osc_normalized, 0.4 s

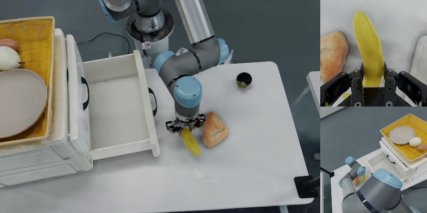R 463 407 48, 0 -1 -100, 63 -77 0, 40. Camera 823 537 984, -39 -25 -89, -46 89 -4

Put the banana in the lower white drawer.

[-0.001, -0.001, -0.003, 0.000, 0.000, 0.000, 0.98]
